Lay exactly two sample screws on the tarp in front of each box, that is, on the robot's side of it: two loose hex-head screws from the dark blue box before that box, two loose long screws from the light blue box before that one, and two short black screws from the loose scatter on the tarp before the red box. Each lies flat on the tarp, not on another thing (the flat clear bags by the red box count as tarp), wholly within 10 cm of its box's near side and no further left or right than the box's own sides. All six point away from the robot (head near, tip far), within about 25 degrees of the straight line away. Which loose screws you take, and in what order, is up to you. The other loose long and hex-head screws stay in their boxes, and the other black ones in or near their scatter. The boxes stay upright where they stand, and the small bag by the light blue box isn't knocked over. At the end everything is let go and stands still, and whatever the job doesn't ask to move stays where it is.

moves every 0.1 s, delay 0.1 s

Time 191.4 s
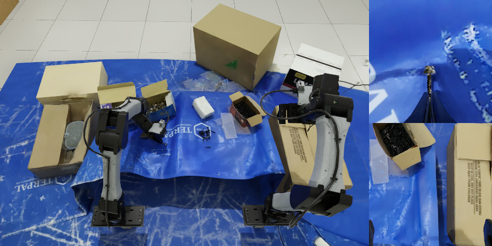C557 R599673366501588548600499499098 L470745382556577468456495410004

hold
L499500499499500501521
L499500499499500501521
L499500500500500500513
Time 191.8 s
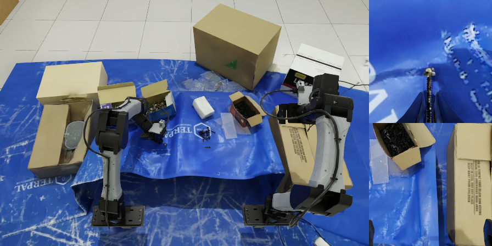C557 R599673366501588548600499499098 L470745382556577468456495410017

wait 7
L500481505506500500500
L501461509513500499500
L502454510511493503500
L502451510508485508500
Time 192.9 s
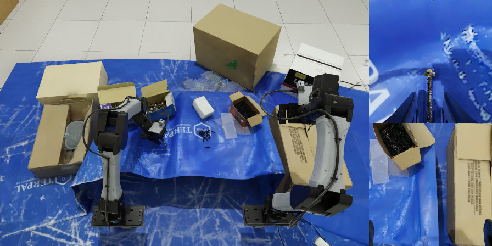C557 R599673366501588548600499499098 L470741382556578471456498410023

L501465505496469517500
L502479501485455524500
L501486499480444528500
L499488500481437529500
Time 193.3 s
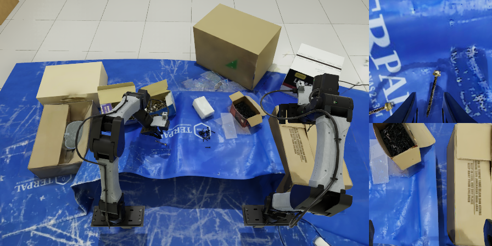C557 R599673366501588548600499499098 L472732383549585482482489402023

L497486501485432529500
L496484502489429528500
L497480506494426525500
L498477510498425523500
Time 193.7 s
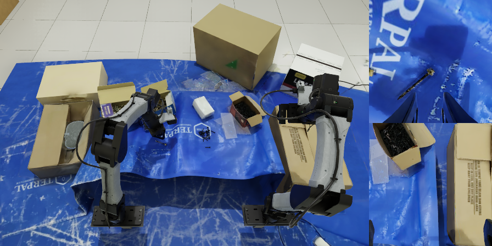C557 R599673366501588548600499499098 L474730381529595489546476414023

L498475511503424521500
L499473513507423519500
L498479512511423519500
L497486510513423520500
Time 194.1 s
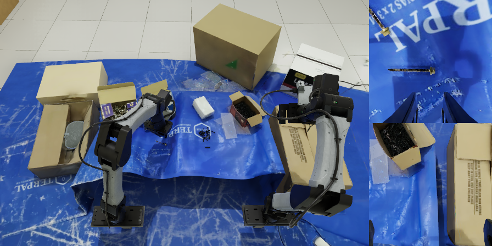C557 R599673366501588548600499499098 L478729381509600499593491465023

L495488509516423519500
L496490510520424518500
L495492511525424516500
L496490511530426515500
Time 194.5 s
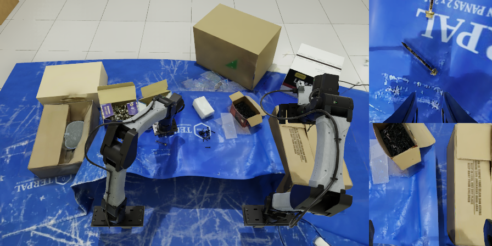C557 R599673366501588548600499499098 L480729380486599506593511534023

L494494509531433514500
L492500507531441513500
L490508506524459510500
L489514504516475507500
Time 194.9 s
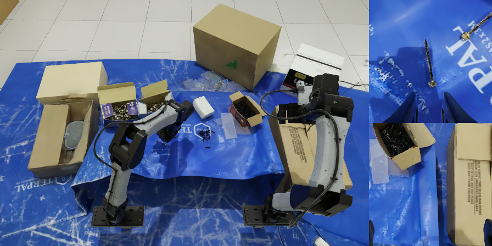C557 R599673366501588548600499499098 L480732381466593512555509583023

L489516503510487506500
L492515503506494505500
L494508504505497504500
L495501504504498504500
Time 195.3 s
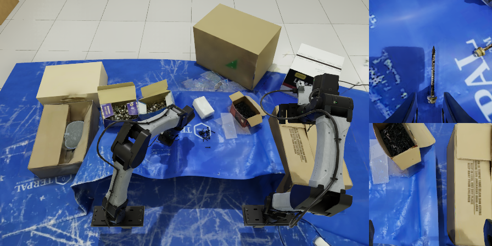C557 R599673366501588548600499499098 L478738381461591513542505591023

L495498504504498504500
L496497505504499503500
L496497505504499503500
L496497504504499503500
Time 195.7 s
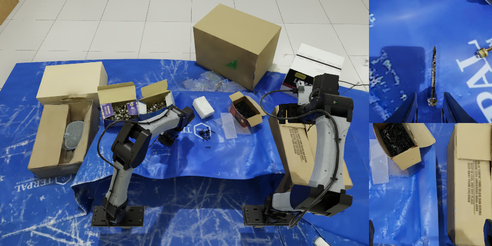C557 R599673366501588548600499499098 L477738381461591513541505591023

L496497504504499503500
L496497504504499503500
L496496505504499503500
L496496505504499503500
L497496504504499503500
L497497504503499503500
L498497503503499502500
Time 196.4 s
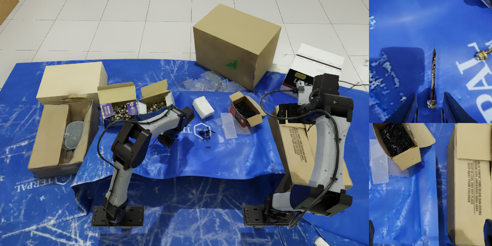C557 R599673366501588548600499499098 L477738381460590514541504591023

L498497503503500502500
L498497503503500502500
L498497503503500502500
L498497503503500502500
L498497503502500502500
L498497503502500502500
L499496503503500502500
L499497503503500502500
L499496503502500502500
L498497503
L499497504503500502500
L499497504503500501500
L498499505502502503500
L497501506501504505500
L497503507501506506500
L497504507500506506500
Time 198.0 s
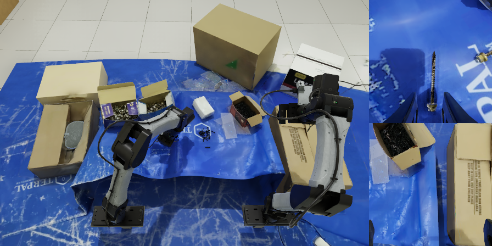C557 R599673366501588548600499499098 L477739381458590514542505591023

L497504507500506505500
L497503507501506505500
L498503506501504504500
L497504503500503505500
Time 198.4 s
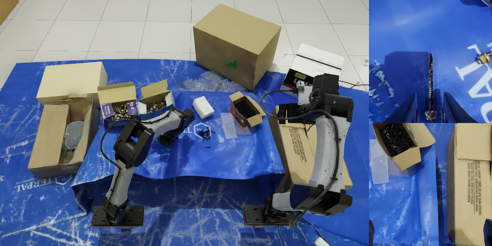C557 R599673366501588548600499499098 L476742382456589515545508589023

L496505502499502504500
L497506502499502504500
L497505502500502504500
L497505503500501504500
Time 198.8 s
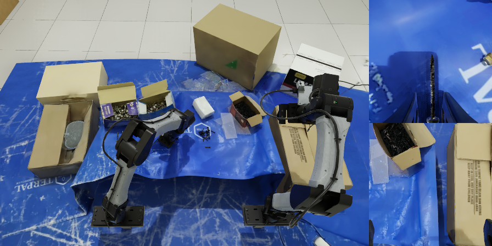C557 R599673366501588548600499499098 L476744382455588513546511588023

L497505502500501504500
L497506502500501504500
L497505503500501503500
L497508501499501504500
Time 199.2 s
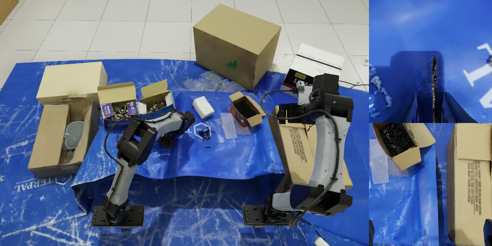C557 R599673366501588548600499499098 L475746381453587512546513588023

L500500500500500500500
hold
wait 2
L500501499500500500494
L500500500500500500494
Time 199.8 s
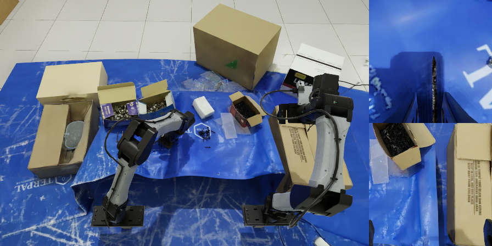C557 R599673366501588548600499499098 L475746382453587513546513588022

L500500499500500500488
L500500500500500500490
L499500500500500500492
L499499500500500501495
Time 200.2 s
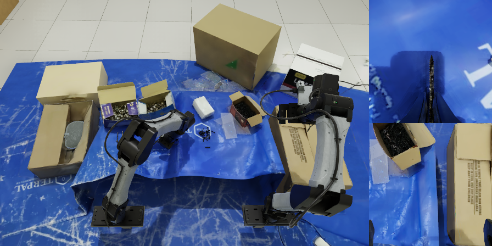C557 R599673366501588548600499499098 L475746381453587512546513588006

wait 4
L500500502501500500504
hold
hold
hold
L502481505505500497500
L505463508510500493500
L508441516510506491500
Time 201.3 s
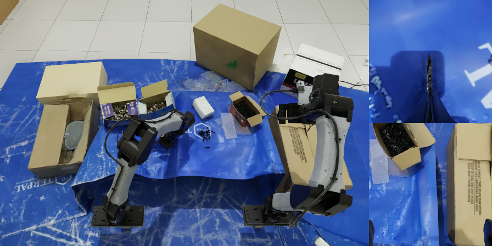C557 R599673366501588548600499499098 L475745381453588512546512588003

L510422522509513490500
L510426525505521492500
L507437526502527494500
L501461522498534496500
